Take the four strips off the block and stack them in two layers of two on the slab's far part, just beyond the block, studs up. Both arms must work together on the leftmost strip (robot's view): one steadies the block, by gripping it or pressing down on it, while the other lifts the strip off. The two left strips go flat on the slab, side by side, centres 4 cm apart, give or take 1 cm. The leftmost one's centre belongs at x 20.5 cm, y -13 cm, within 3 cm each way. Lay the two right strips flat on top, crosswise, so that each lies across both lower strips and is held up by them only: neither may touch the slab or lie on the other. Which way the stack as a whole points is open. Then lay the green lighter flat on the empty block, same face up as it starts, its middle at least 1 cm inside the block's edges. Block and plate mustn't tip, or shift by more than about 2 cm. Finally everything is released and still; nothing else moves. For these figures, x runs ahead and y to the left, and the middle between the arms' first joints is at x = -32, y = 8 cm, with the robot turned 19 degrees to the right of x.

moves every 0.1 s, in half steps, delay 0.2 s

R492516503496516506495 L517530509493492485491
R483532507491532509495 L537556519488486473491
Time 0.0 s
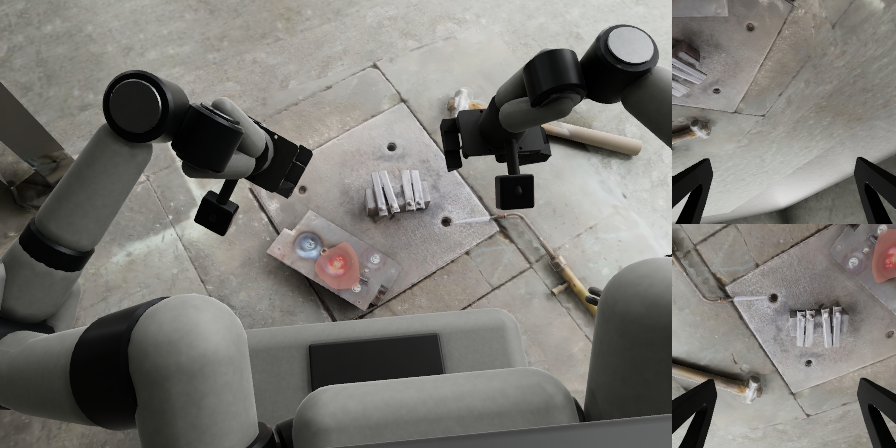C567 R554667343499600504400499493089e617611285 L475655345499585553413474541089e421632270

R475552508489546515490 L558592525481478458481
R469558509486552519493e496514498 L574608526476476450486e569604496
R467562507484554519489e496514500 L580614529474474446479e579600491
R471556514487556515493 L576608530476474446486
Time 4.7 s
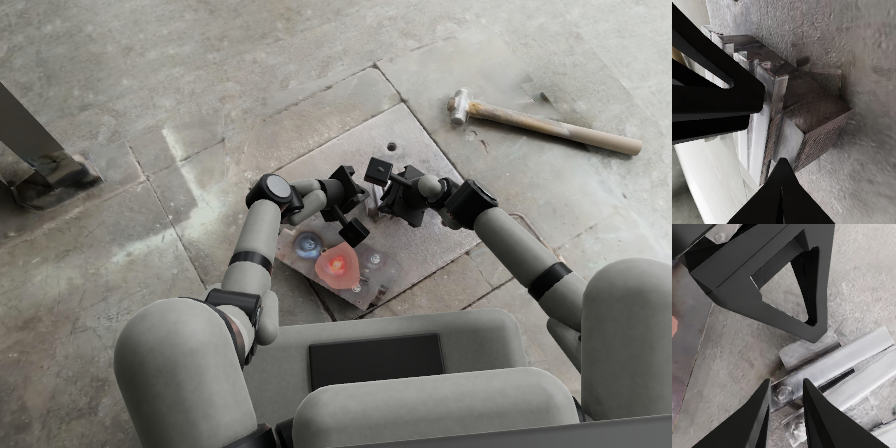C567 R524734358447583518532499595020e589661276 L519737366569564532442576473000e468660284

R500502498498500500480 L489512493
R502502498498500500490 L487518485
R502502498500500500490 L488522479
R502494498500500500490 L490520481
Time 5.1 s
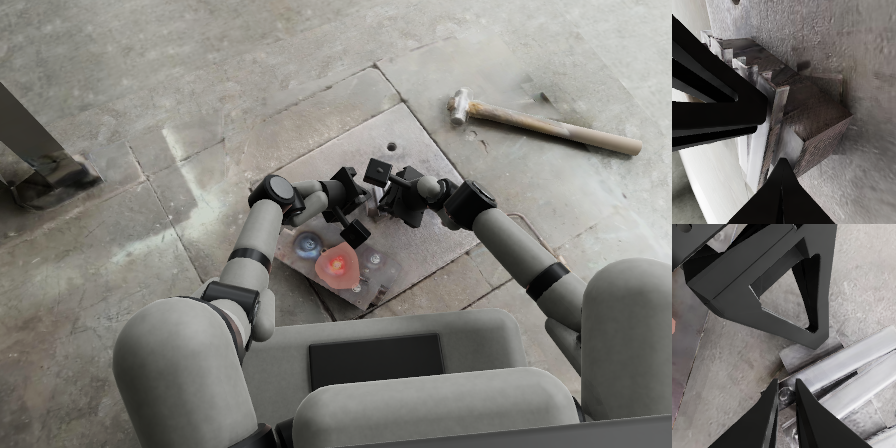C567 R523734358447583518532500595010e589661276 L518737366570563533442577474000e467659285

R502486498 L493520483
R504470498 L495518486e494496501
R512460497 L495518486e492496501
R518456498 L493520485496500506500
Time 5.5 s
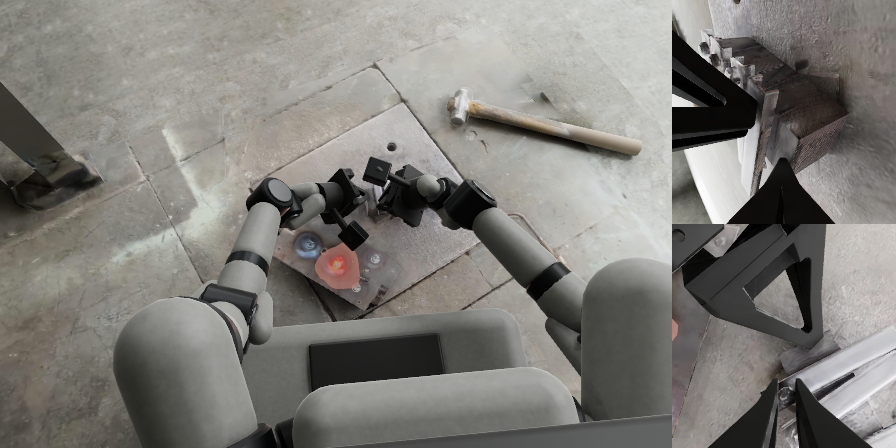C567 R523731358447582519532499595010e590661276 L518737365571562534443579475000e466659285

R522456498 L495518486
R520462498 L495518486
R516468499 L495518488
R510482499 L495518488
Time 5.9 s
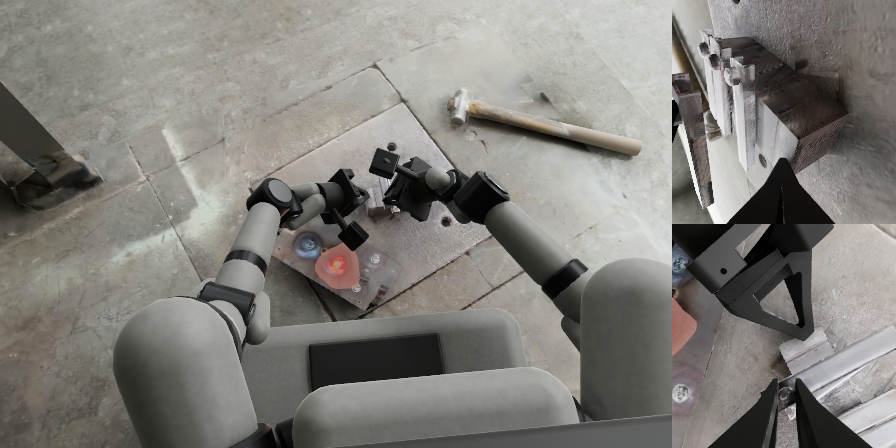C567 R526723358447582519532499595010e594659275 L518737365571562534443578475000e466658285

R504492500 L495516488
R502496498 L495518486
R502498498 L495518488
R502496498 L495518488
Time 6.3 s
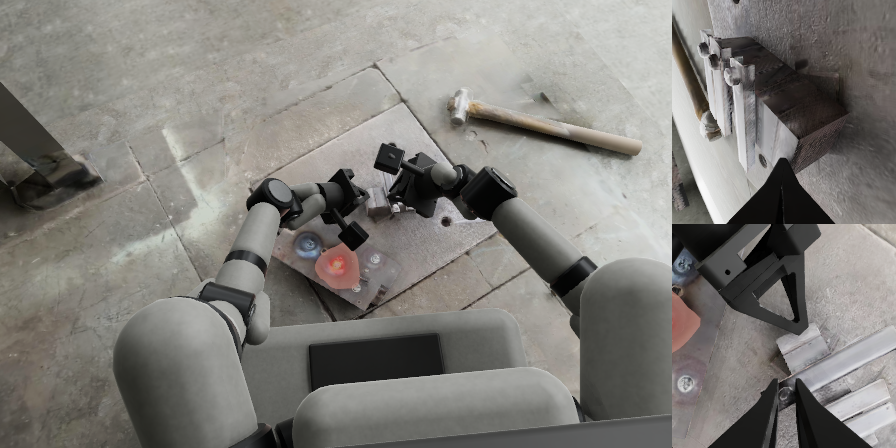C567 R527721358447583519532499595010e596657275 L518737365571562534443578475000e466658285

R502496498 L495518488
L495518486
L495518486
L495518488
L495518488
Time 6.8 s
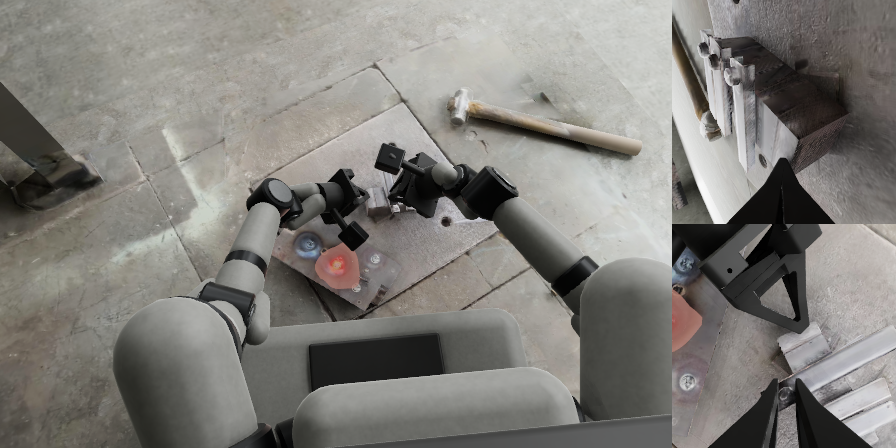C567 R527721357447583518532500595010e596657275 L518737365571562534443578475000e465658285

L495518486
L495518486
L495516488
L502496500
L511474513
R484504519500516500490 L476454496
R469508538500530500490 L446434479
R437510561502544502490 L402452450488502499500
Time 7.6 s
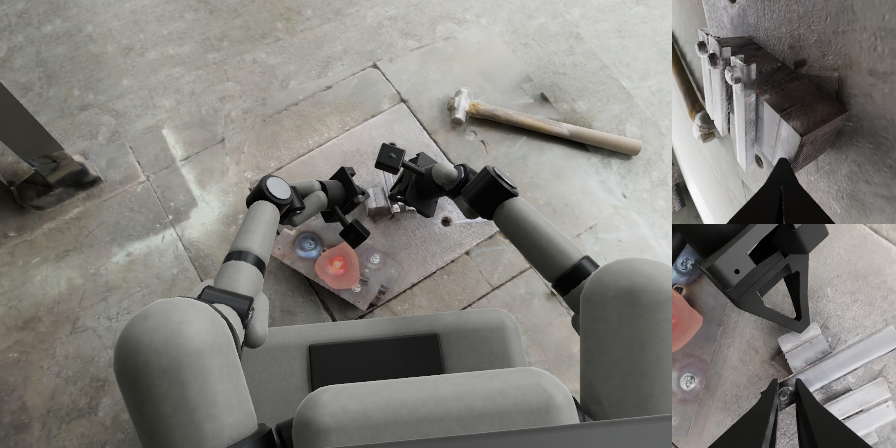C567 R528721358449584519536500593010e592659276 L518732366569564533442577473000e461660281

R424514572502554502490 L386466428474502498500
R415510577502558502490 L384476424466502497500
R415508579502558504490 L390478425460504495500
R418534571502556504490 L388482424456504494500
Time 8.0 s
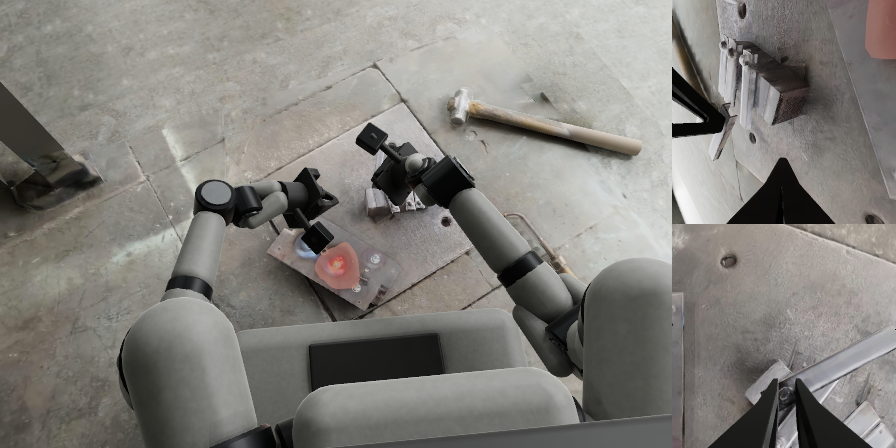C567 R517724373460584538567498574010e572664280 L497724353571567522443573462000e446659271

R420558564500554504490 L379480430458504497500
R437576531498530504490 L385478430458500497500
R455572508500508504490 L388478428458494497500
R483540513 L392480423456484496500
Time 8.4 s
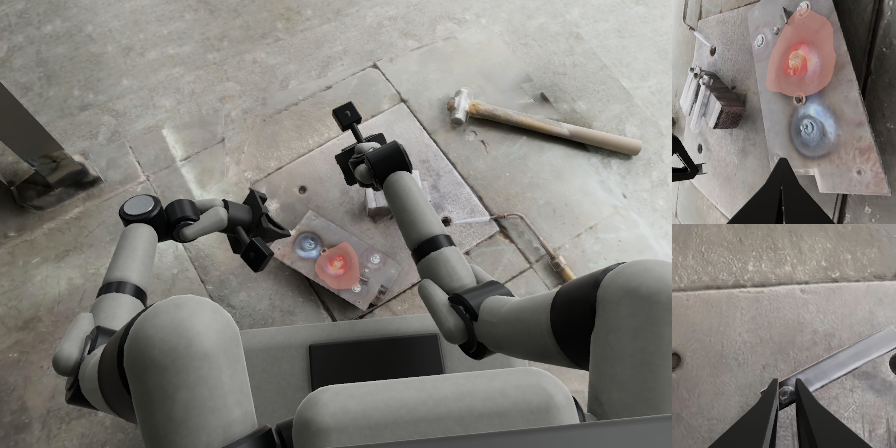C567 R505738384474584548589501547010e547662288 L474722335575566497445559441000e434648271

R495522510 L394482419456476496500
R487508507 L403486414456468496500
R486500505 L409490412456462498500
R492502501502500500514 L421494413460458501500e457456442
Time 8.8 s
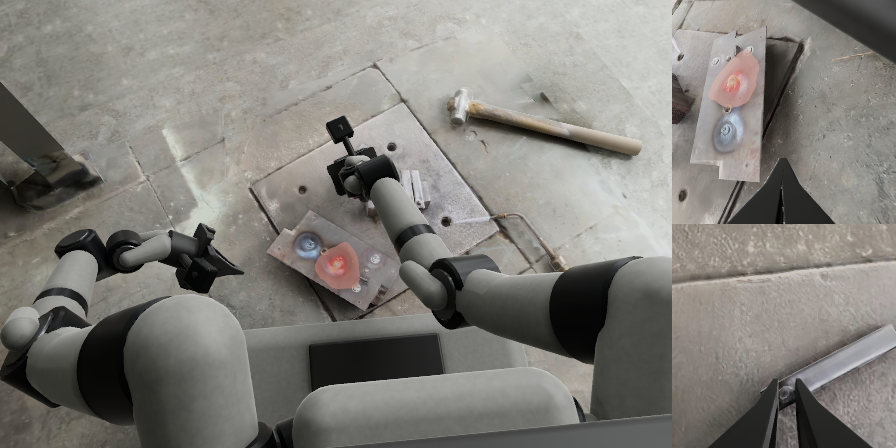C567 R504745385474583549589501545010e541656294 L455721315579559487459537417000e425636270

R496502500500500498512 L429496418462454503500e453454432
R496492498500500498510 L443500407462452501514
R492484495 L452512400462450503506
R495450494502496500500 L461508416469444505505
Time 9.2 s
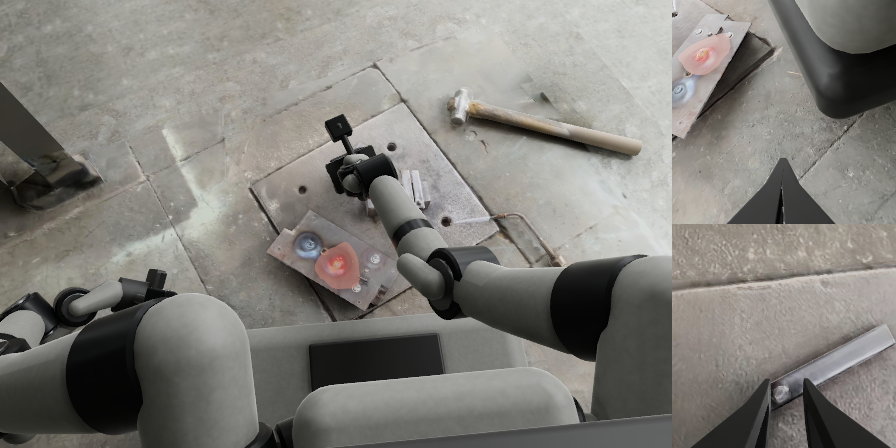C567 R504744386475583549589500545021e541656294 L441721295582557494487509401001e418626260

R507434483498494498500 L464506425471444508500
R529438462495472494500 L472508429475444510507
R547452442491452487500 L480512432477442512507
R570482434491446483500 L493514439481442516514
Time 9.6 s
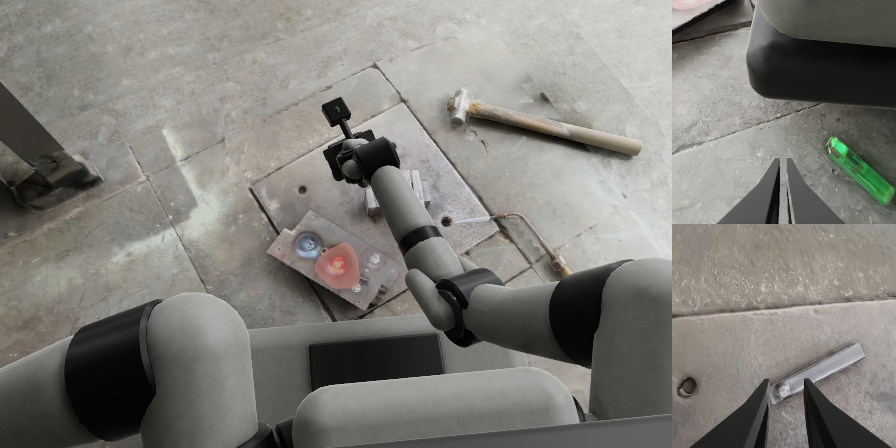C567 R503728385470583547585500553021e550661289 L435723277578561513525488404006e414617251

R577498438492444481500 L501516444484442521512
R573498442492444481500 L510516455488442523518
R567494445493444483500 L514520457490442525513
R565492447493444485500 L520522457490442525519
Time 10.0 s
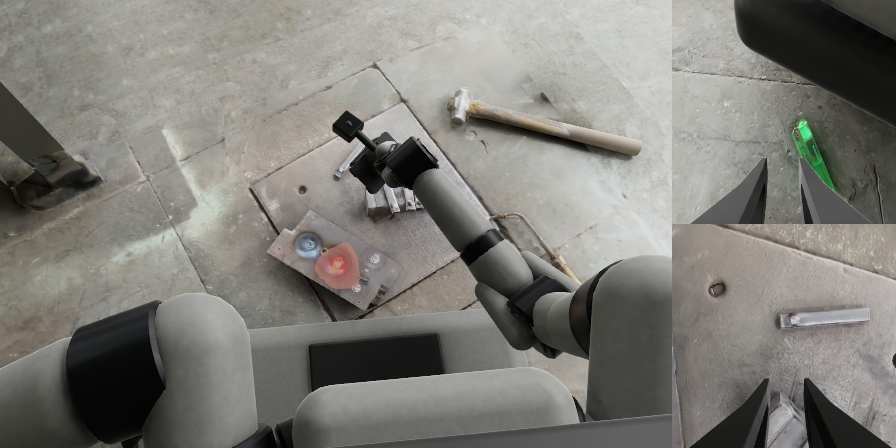C567 R516725371464589527557498582021e573660287 L437727265560573533562484423025e413610246

R565494443493444485500 L522524456490444525514
R554506454495454488500 L515530465492458519512
R545520466495462490500 L510538475493470513506
R524530480497480494500 L509526493498484506500
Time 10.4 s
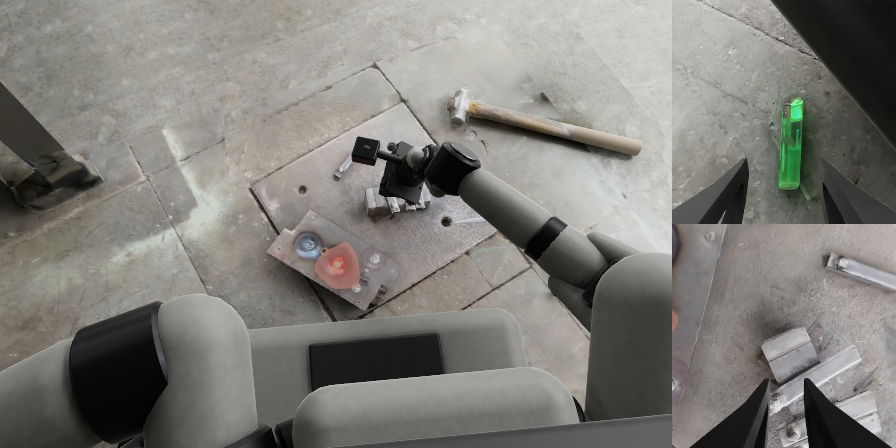C567 R527724360464593509522499598021e590650289 L440732256532583545587493451046e414611244

R509534491500494496500 L504510500498494502500
R500530496 L492502503
R495526494 L490502503
R489520493 L492502501
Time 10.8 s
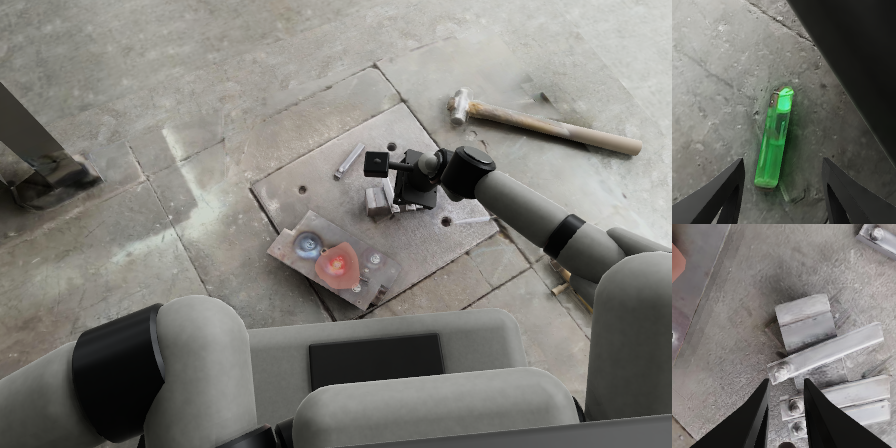C567 R531728359467594505513500599021e593647289 L443735254529584545589493456048e414615244

R490516495 L492500503
R492512497 L494500501
R494510498 L496500504
R494508496
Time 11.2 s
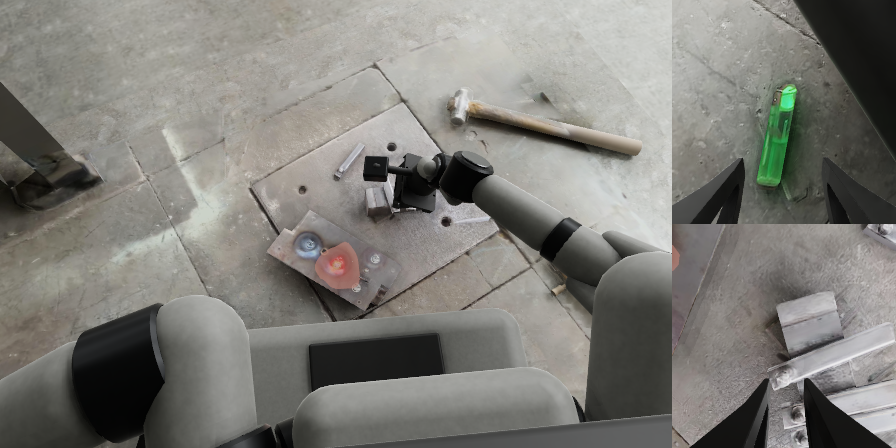C567 R531730358467594504513500599021e592648289 L442735255528585545590494457048e414615244

R494506496
R492506495
R494508496
R494504498
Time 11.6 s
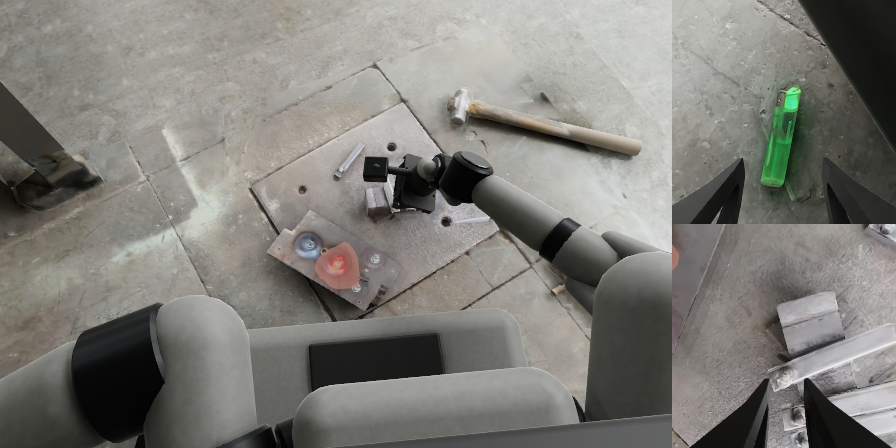C567 R531731358467594505513500599021e592648289 L442735255527585545590494457048e414615244

R496502498
hold
hold
R496510496 L505516508508512495500
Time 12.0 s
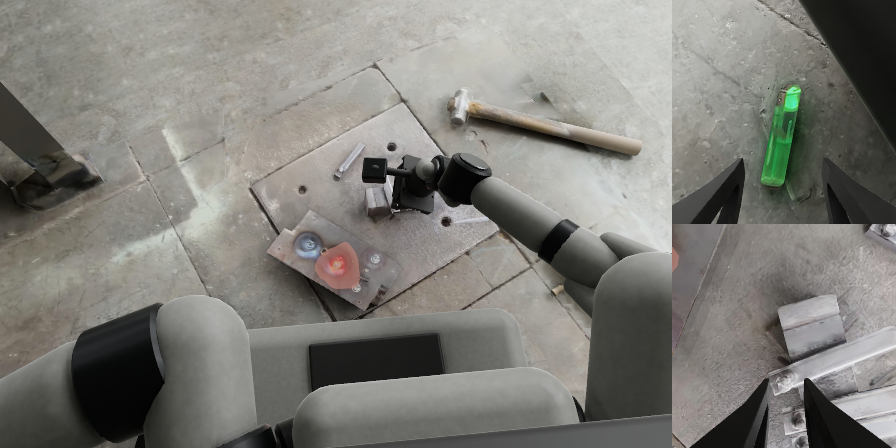C567 R530731358467594505513499599021e592649288 L442735255527585545590494457048e414616244

R497520494 L511530517517526491500
R497522494 L522546520517530487495
R498516496 L535554511513528485495
R498504502500500500479 L528542500507518491493
R500502500500500500479 L521524492500506494500
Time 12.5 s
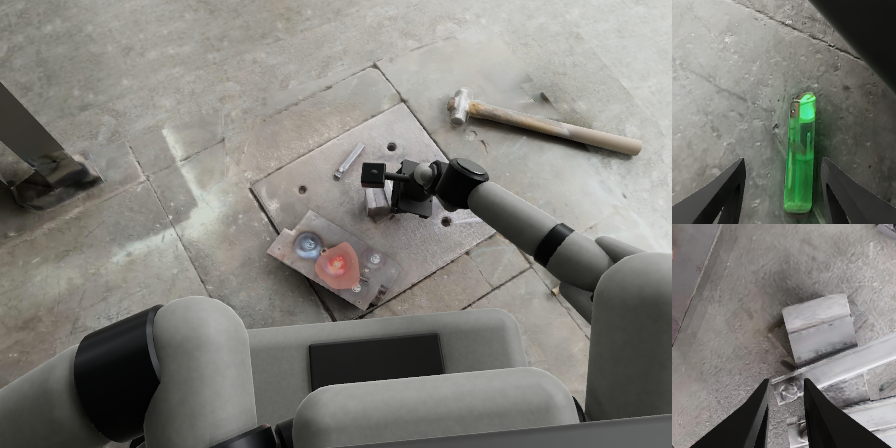C567 R530734358467594505513499599021e591650288 L441743260538578550582498442044e416623244

R502502500498500500490 L515514491499504494493
R504502500498500500490 L515516489496504496495
R504492500500500500490 L513514491496502498469e499508486
R506484499 L511514491496502500472e499508486
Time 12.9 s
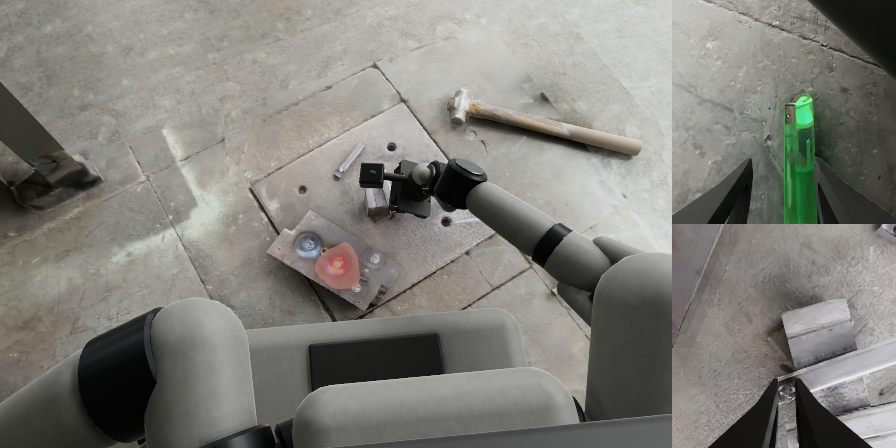C567 R529734358466594505512499599010e590650288 L442745260541576550580496440036e417628244

R498460504498506500490 L503516486494502501486
R496444506498510500490 L496518480494502503500e501504492
R478458526500528500490 L495502484496502504500
R466482543500548500490 L498494482494502503500
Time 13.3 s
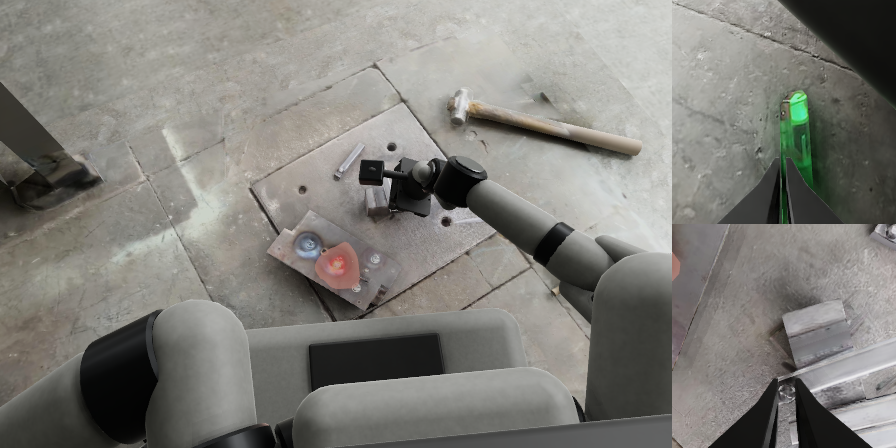C567 R528729358466594506516500599010e589651289 L444745261543575551580495440005e417628243

R452496550500556504490 L501476486
R440500541500552506490 L499458490
R442502541498554504490 L496452504
R444500544498554504490 L494456505
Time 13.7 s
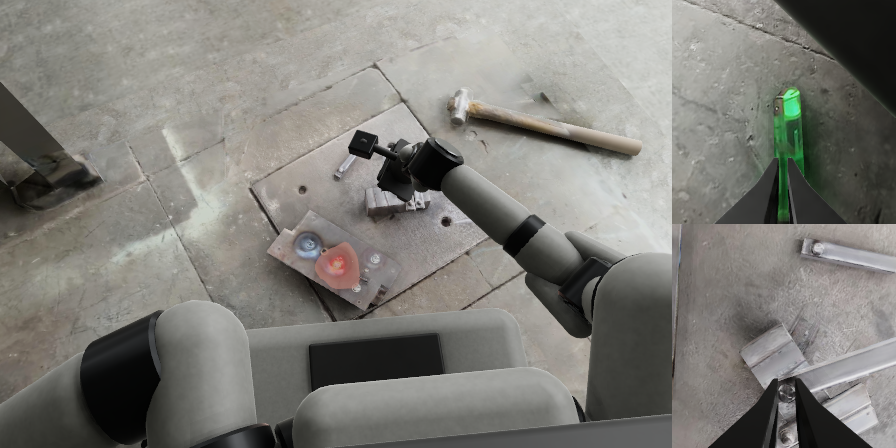C567 R522727368472594518550498586010e577655291 L445741258542577548580493440005e416624243

R444512546500554504490 L500474502
R444526544500554504490 L502490500
R454552522498536504490 L504498500
R461562509500516506490 L504498500
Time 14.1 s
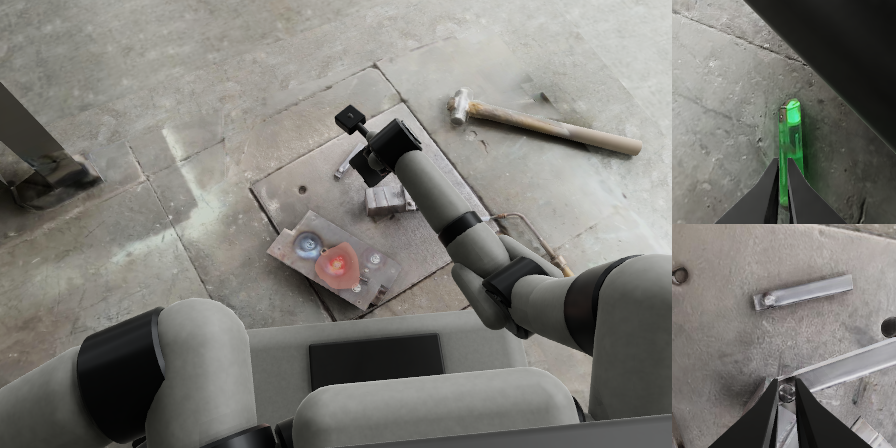C567 R515731378482594528581498559010e556659293 L443736259542577548580494440005e414619243

R484548503500506504490 L504498500
R500528504
R503506514
R495494518
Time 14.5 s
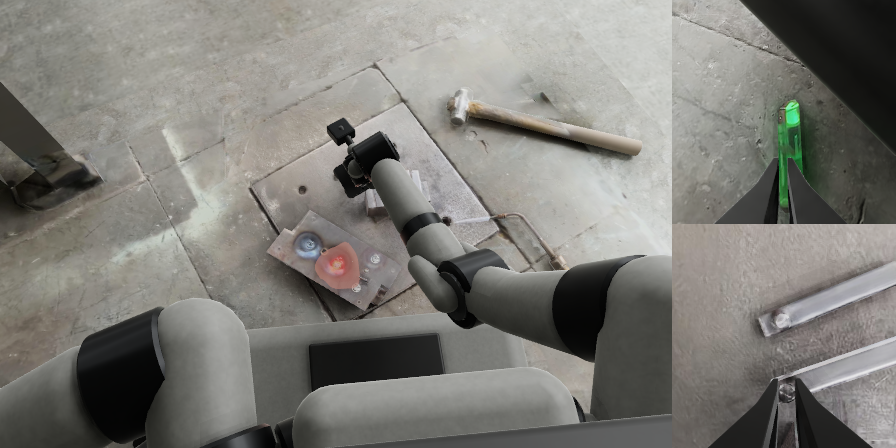C567 R511744376482595526585501553010e544656295 L444736259542577548579494440005e414618243

R495492514
R501494506 Le497498490
R503494506 Le497498490
R503496506 L501502484
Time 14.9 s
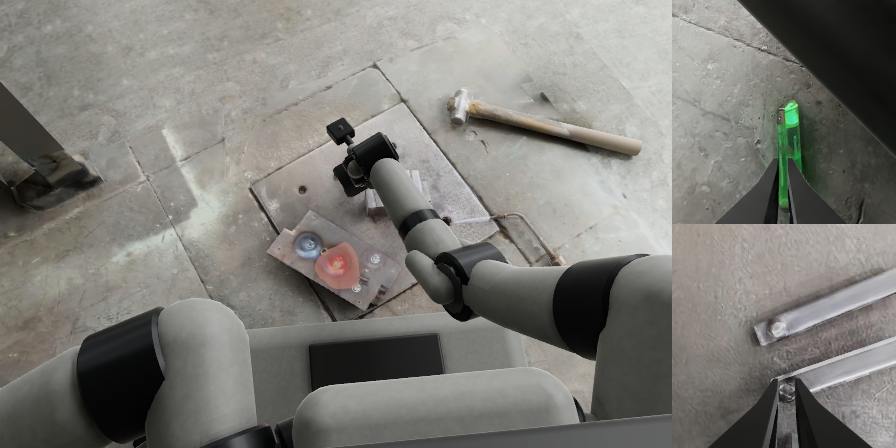C567 R510743378481594528585501553010e543655296 L443735261542576550580496440005e414618243

R503496506 L501502484
R504496504 L498502506
R504496504 L497500510
R504498502
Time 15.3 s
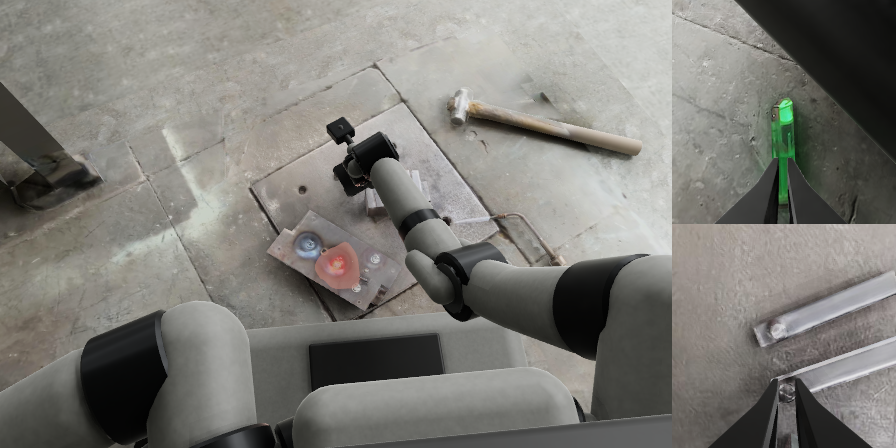C567 R510743378481594528585501553010e543655296 L444735259542577549580495440005e414618242

L502500496
L504500500
hold
hold
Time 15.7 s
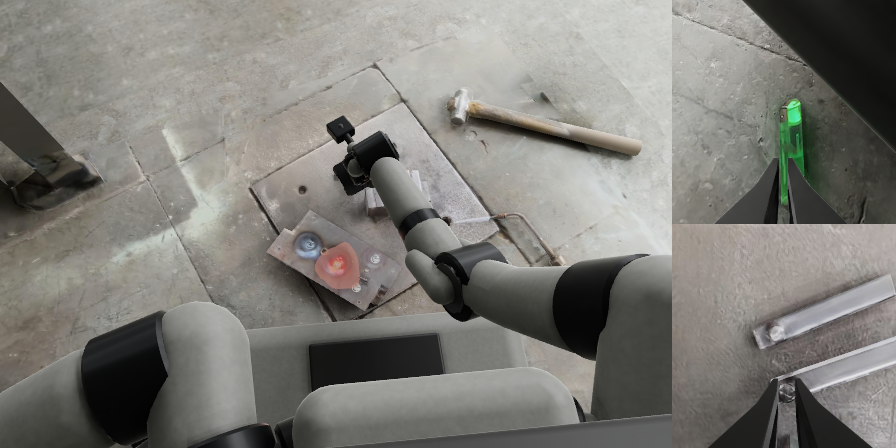C567 R510743378481594529585501553010e543655296 L443736259542577549580495440005e414618242

hold
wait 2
R504508500 L510512503506506495540
R512516501500496500490 L518524503515510489540
R510518501 L522538502515510487529
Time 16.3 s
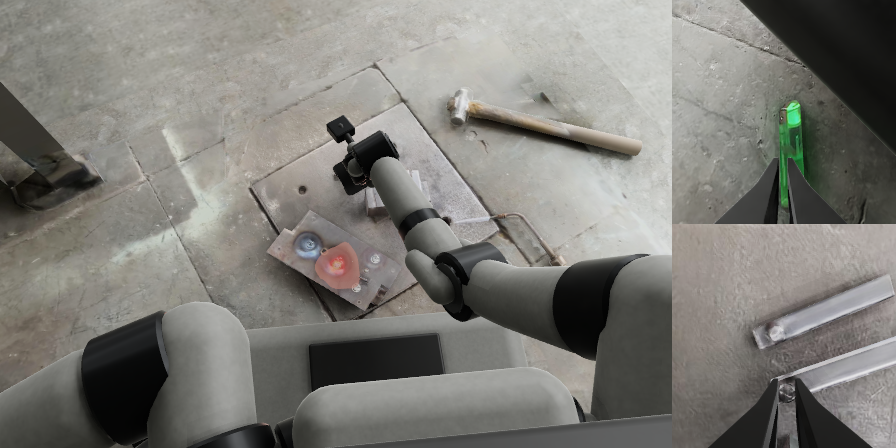C567 R510743379481594529585501553010e543654297 L444736259543576549578495438020e414621241

R506514500 L528546496511508485510
R502506502500500500514 L520536498507504491500
R500504498500500498512 L512524497
R498496496500498500510 L508514499
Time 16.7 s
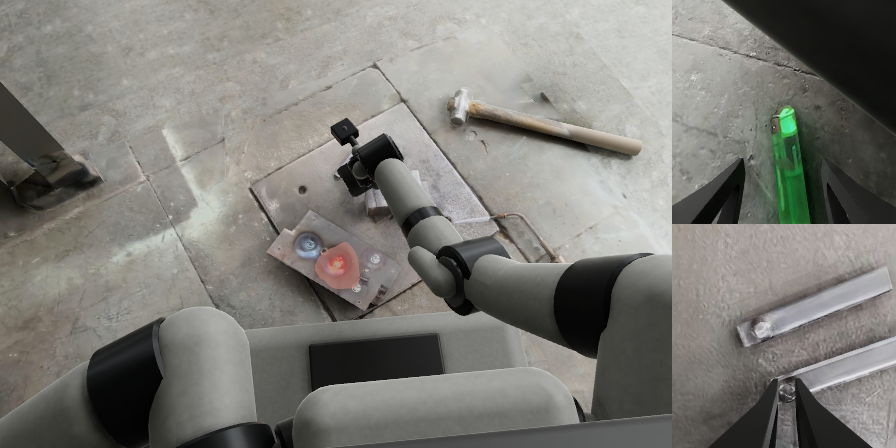C567 R512745379481594529584500554012e544654298 L446744260551568553574496433048e417630240

R498486498 L502510502
R500454496 L502504504
R509434487498502500500
R541430465500508500500 Le497500488
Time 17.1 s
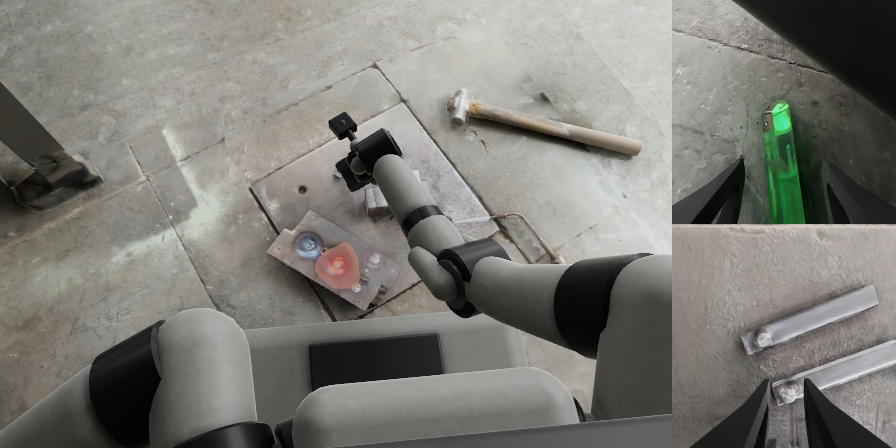C567 R512739380481594530584499554021e546656295 L447745259552568552574495433048e418633239

R571438444500514502500 Le497500488
R601476418498518500500 L503500490
R608500409496520500500 L501502490
R587522419496518502500 L496500506
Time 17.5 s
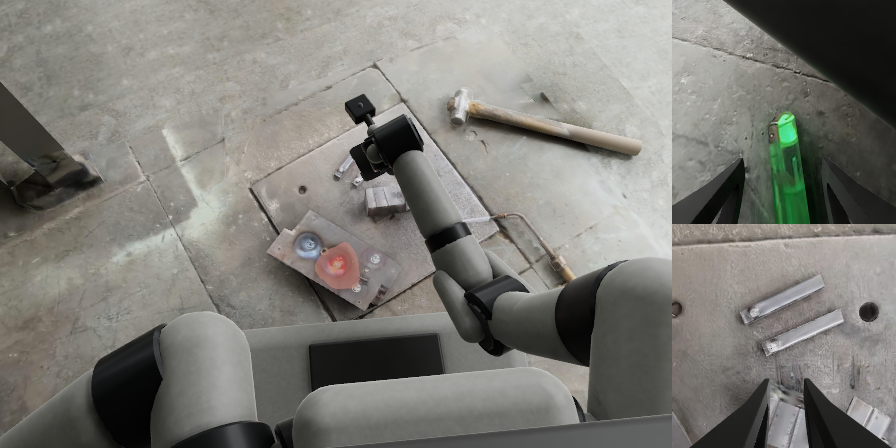C567 R523721374483592535589499546021e556666283 L448746259553567552574494433048e418634238

R571530442498514500500 L495500510
R533536467498506500500 L498500504
R511538485
R500530496
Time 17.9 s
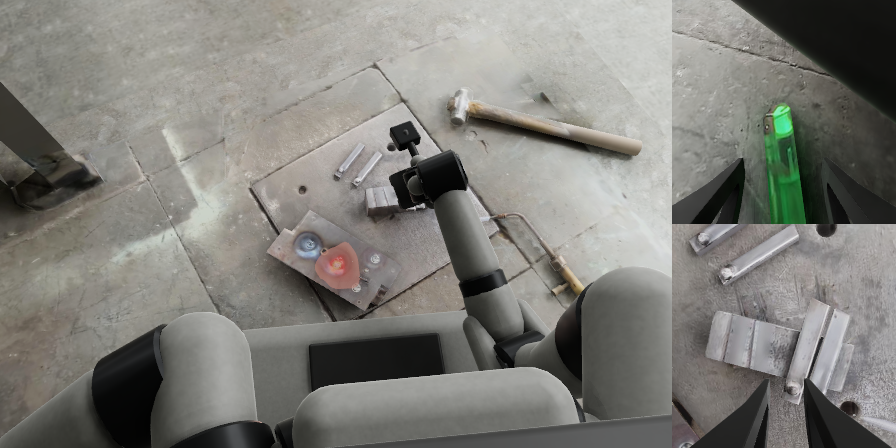C567 R537726361486593535593500537021e563672271 L447746260552567553574495433048e418634238

R504524498
R502520498
R500516498
R500508498
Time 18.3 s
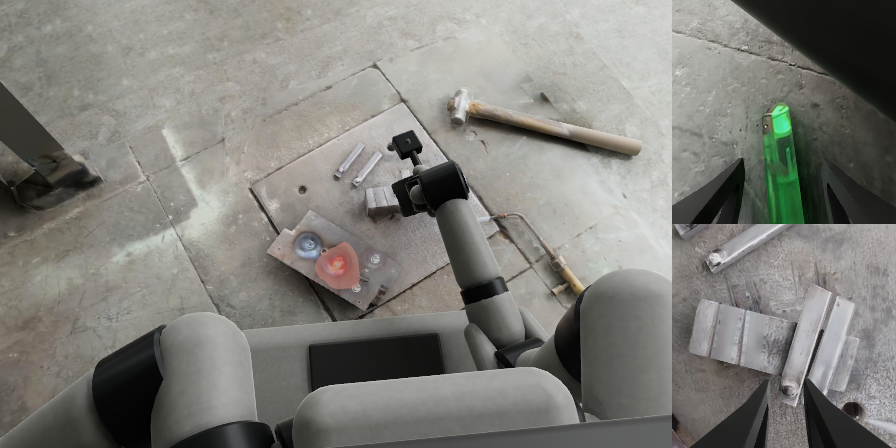C567 R537730361486593535593500538021e563673269 L447746260552567553574495433048e418634238

R500506498
R500504498
R500504500
R500504500
R502504498
R502504498
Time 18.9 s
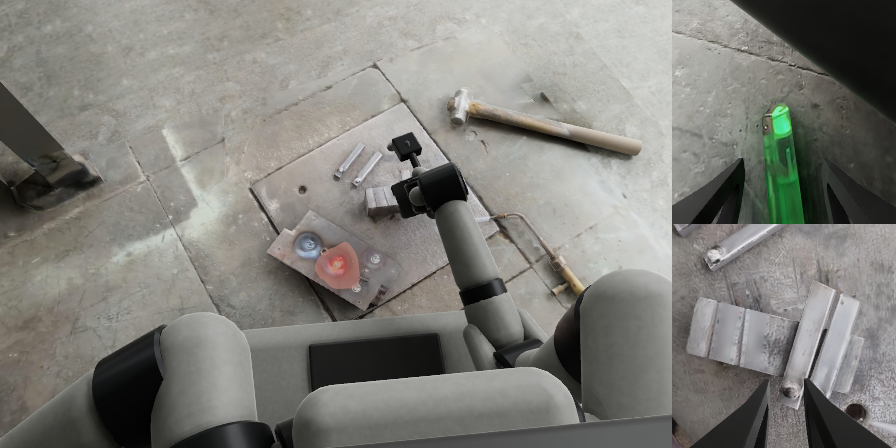C567 R537731361486593535593500538021e563673269 L447746260552567553574495433048e418634238

hold
hold
hold
hold
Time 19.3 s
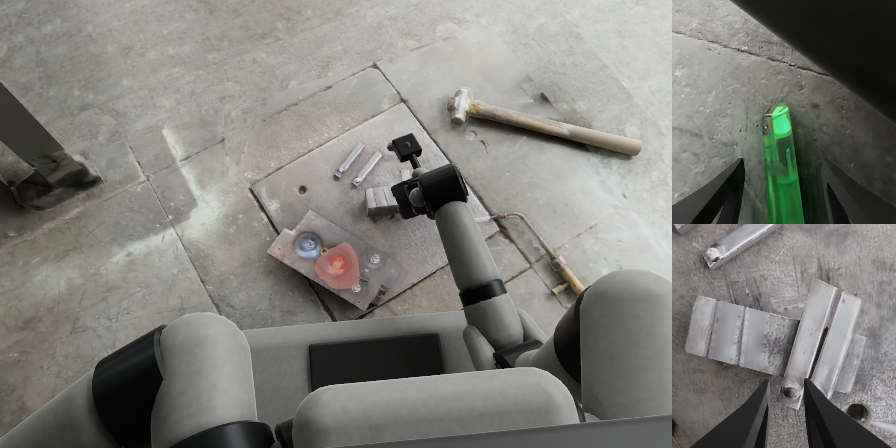C567 R537731361486593535593500538021e562673269 L447746260552567553574495433048e418634238

R502508500500500500495 L500502498500500500488
R502516500500500500495 L502504498500500500488
R502518498 L500504498500500500464
R498514496 L500504500500500500471
R498506498500500500484 L500504500500500500486
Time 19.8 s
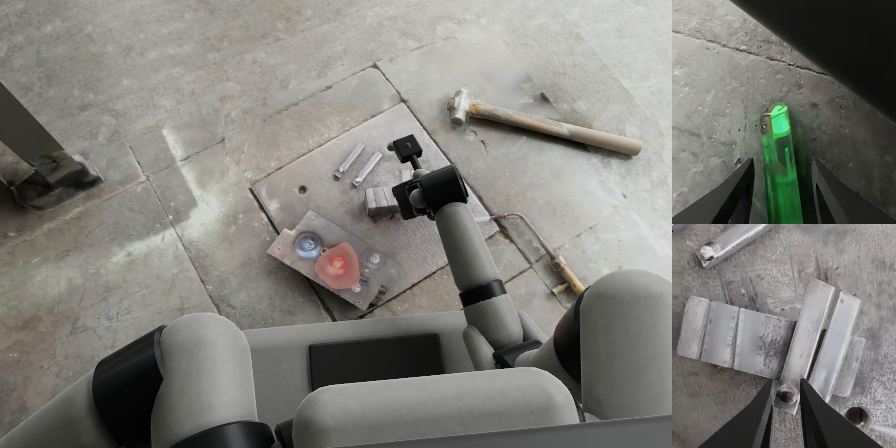C567 R538734361486593535593500538016e562673269 L447746260552567553574495433021e418634238

R500502500500500500484 L500504500500500500490
R500502498500500500491 L500504500500500500490
R500500498500500500491 L500504500500498500490
R500502498500500500491
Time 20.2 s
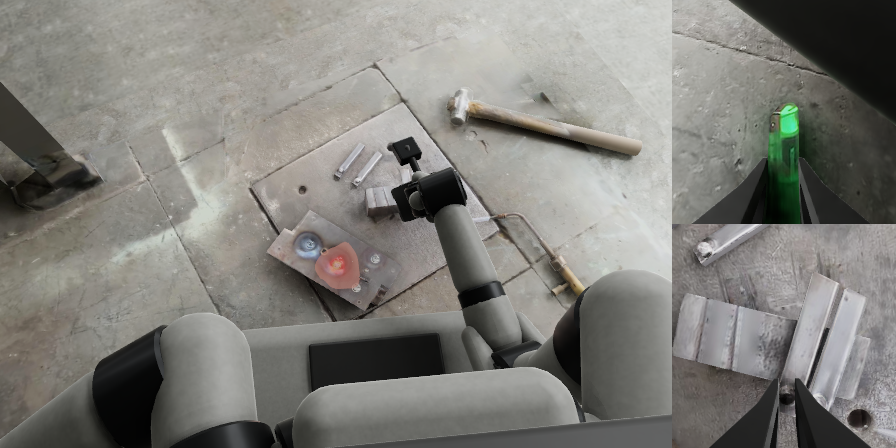C567 R538734361486593535593500538010e562673268 L447746260553567553574495433018e418634238

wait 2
R500492498 L500496498
R500484498 L500488500
R492460505500492500491 L498470500
R483438517500484502491 L496452502
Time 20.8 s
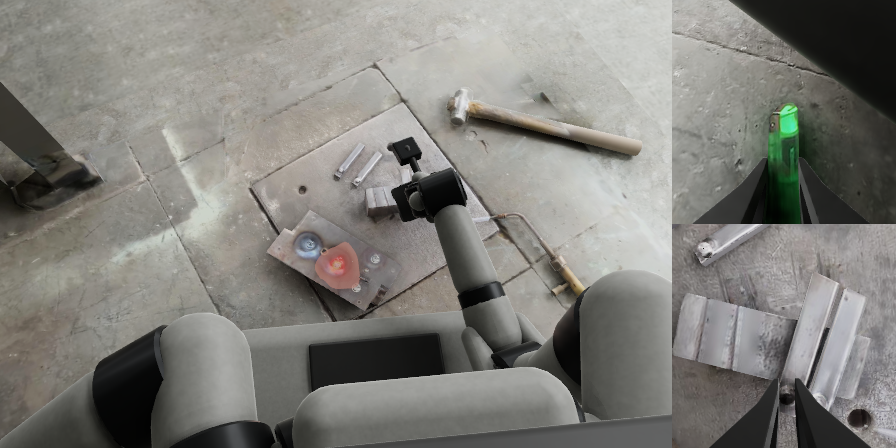C567 R538733361486593535593500537010e563673270 L448746259553567552574494433018e417633238

R462454541502460500491 L485450511
R449478562504442500491 L485450513
R449496560500434500491 L485460513
R457496563500436498491 L487476511
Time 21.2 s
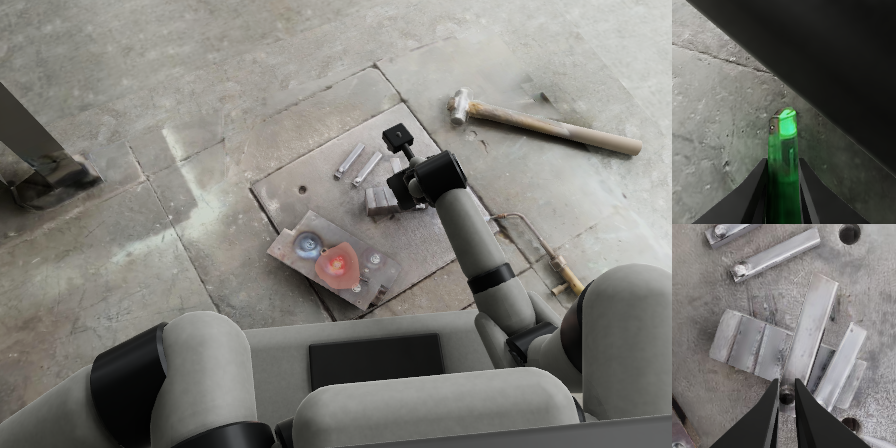C567 R530727367477592530581501559010e569667278 L449739258553568551574493433019e415627239

R454496568502438498491 L497490510
R450500568504436498491 L501494508
R460528551502452498491 L499494508
R461548535502468500491 L499494508
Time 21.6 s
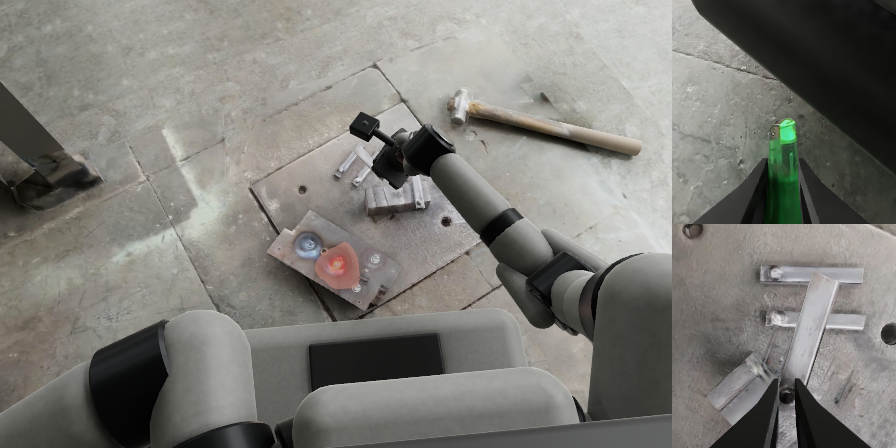C567 R522731378467593516546501589010e570654295 L448737258553568551574494433018e415624239

R469542513500486504491 L500494506
R482524501 L498496504e495494492
R488506505 Le495494492
R489500507 L501504486
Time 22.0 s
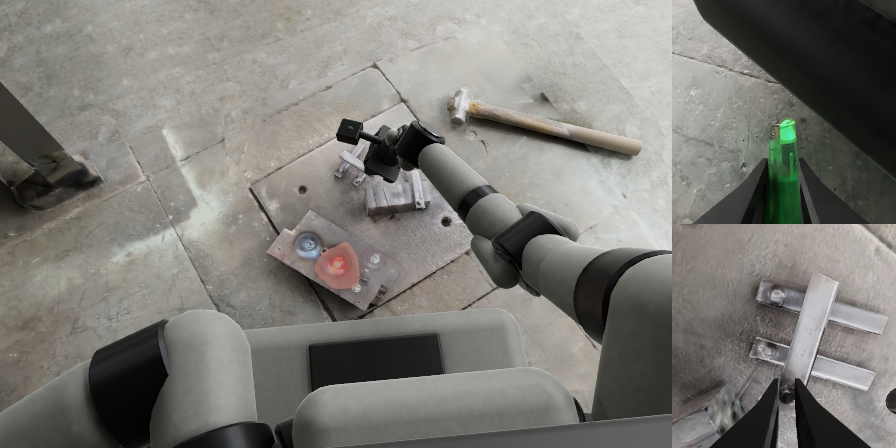C567 R518740381465593511534501594010e561648303 L447735261552566554574496433018e414624239

R495498508 L501506484
R497494508
R497490510 L498500506
R497490510
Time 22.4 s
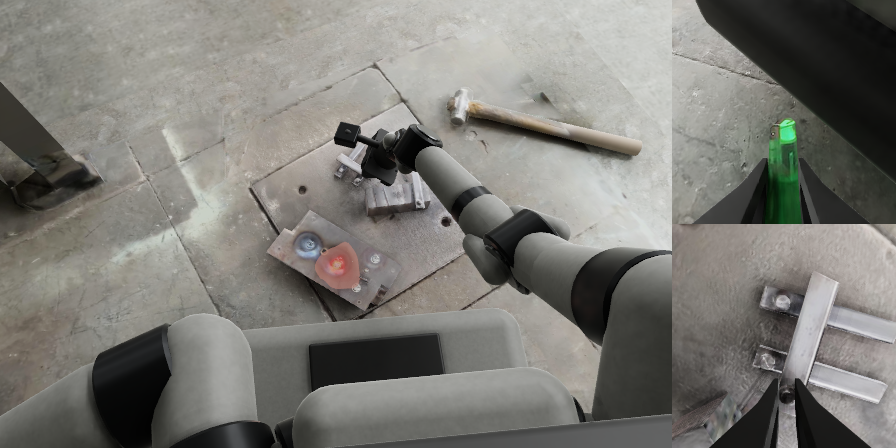C567 R517742380465593511534502594010e558648303 L447736260552567553575495434018e414624239

R497490510
R497490510
R498492506
R498496502
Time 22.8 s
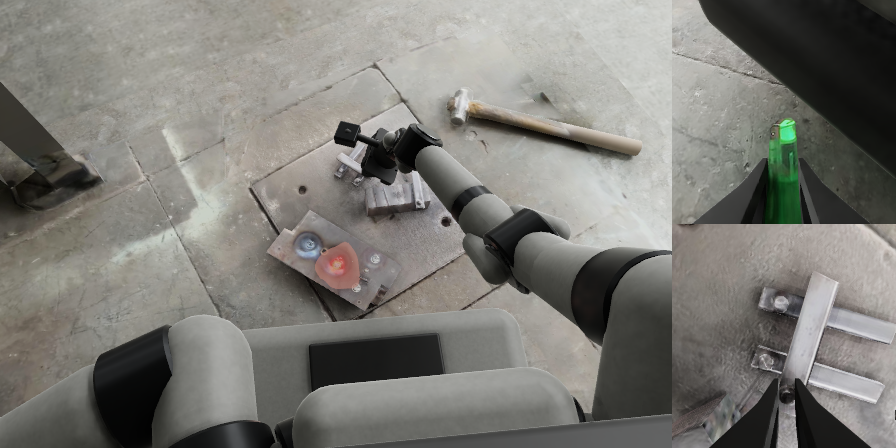C567 R517741381464593512533501594010e558647304 L447736260552567553575495434018e414624238

hold
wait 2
R502508502500498500491 L488500523
R504516502500496500491 L476500546502502498490
R504514502 L458498575506500497490
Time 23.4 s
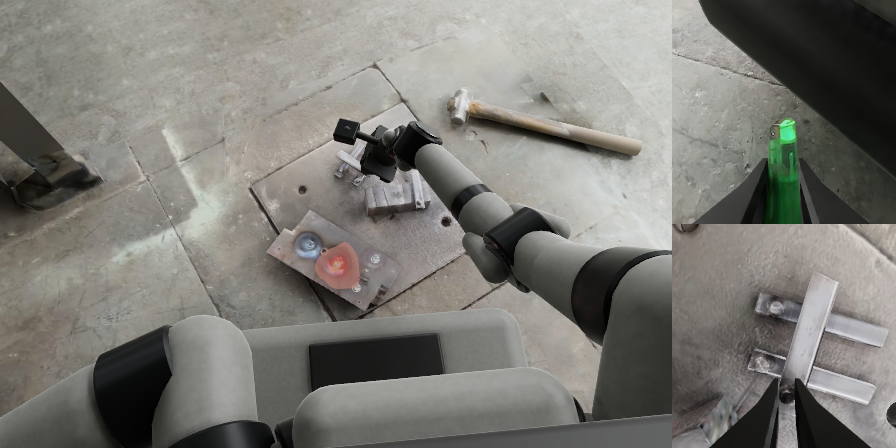C567 R517741382464593512533500594010e557647304 L448736260553567552574493433018e414624239

R494506501 L448496590508498497490
R490502499500498500514 L460496595510500495490
R492502495498500500513 L472498596511500493490
R496494496498500500511 L482498599511500493490
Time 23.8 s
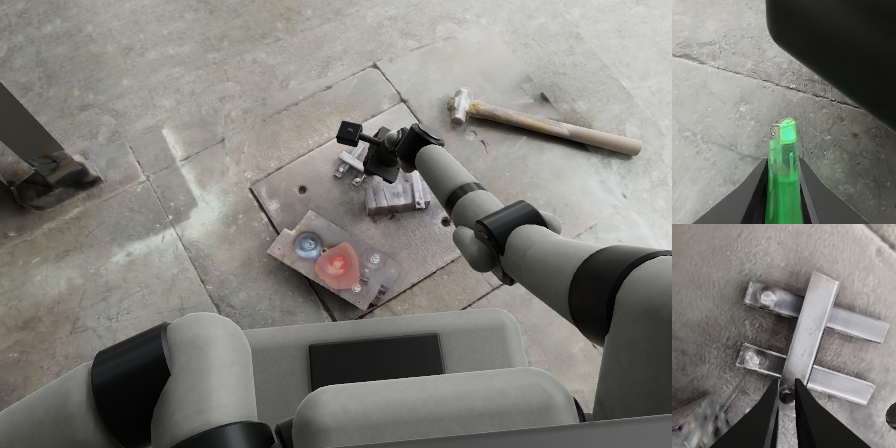C567 R518743383465593512532499595011e555645305 L439736275556564553572494431018e414624241

R498486496 L492498600511502493490
R508454499500504500500 L508500601511502493490
R528428498502512498500 L518500598511502493490
R554430482504530500500 L536500593511504491490
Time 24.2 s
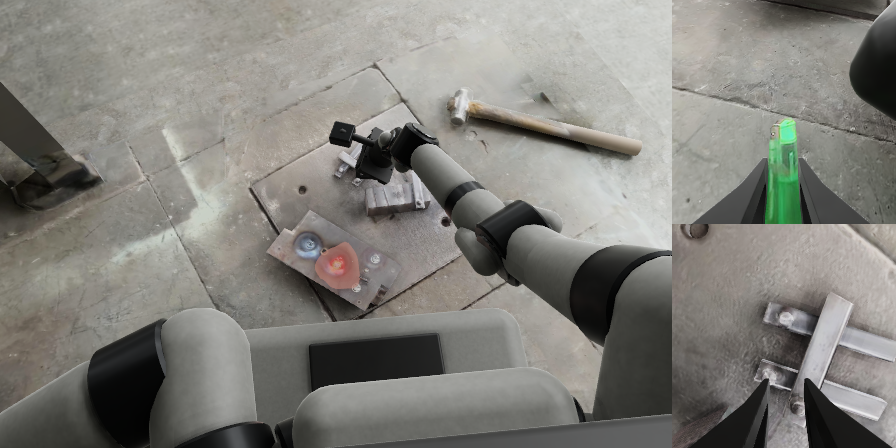C567 R514738381463592511533502595021e560646304 L437736293560558555571495429018e415629243

R575450466506550500500 L543500592511504491490
R579490442502556502500 L553500587511504491490
R572518430498554504500 L557500583513506491490
R567516437498554504500 L553500569511506493490
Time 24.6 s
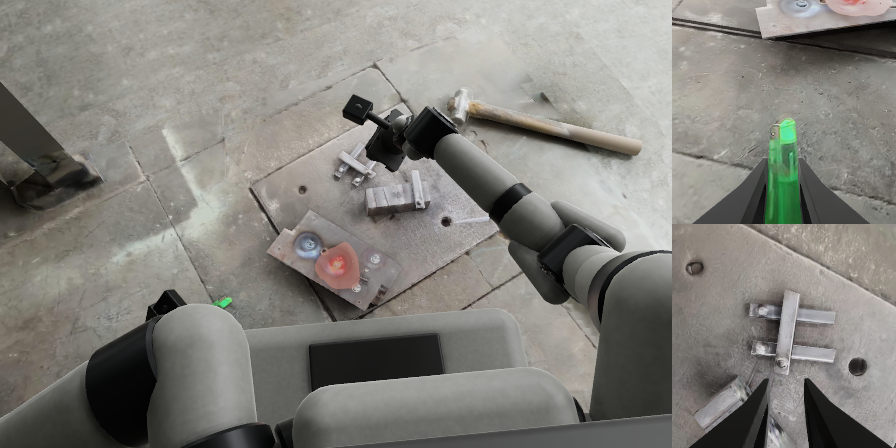C567 R523722379466590529559496581021e576652294 L445736311565550557568495427018e418636246

R557506443501554506500 L545500558509504493490
R551504442501554508500 L523500534
R547508438499554508500 L507498517
R531520446499544508500 L500500504
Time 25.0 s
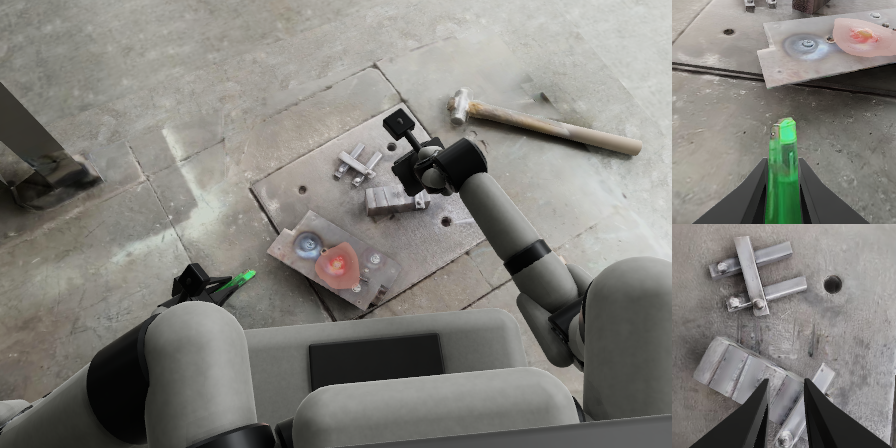C567 R538722369479588543586496551021e578665277 L454736321569543558565496424018e422642249

R522528458501534508500 L496500504
R510534475500518506500 L496500504
R503534488498506502500 L496500504
R500526500 L500498504
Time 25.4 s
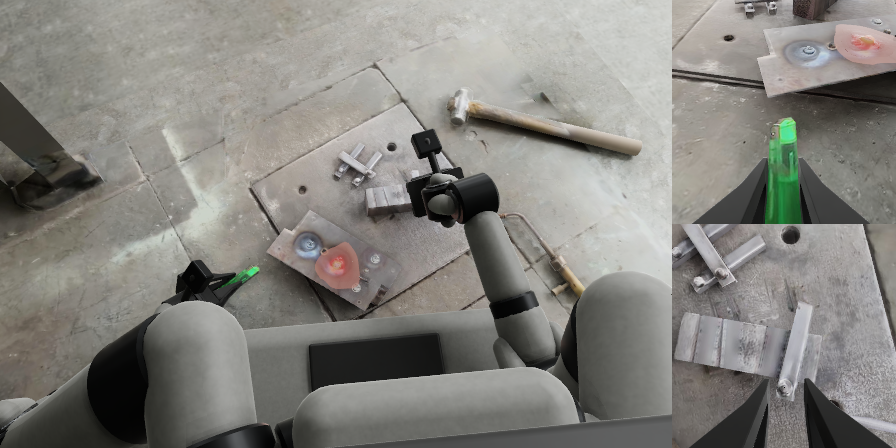C567 R543727361486587548596500529021e571673263 L454736321569543558565496425018e422643249

R500520502
R500514502
R500510502
R500504502
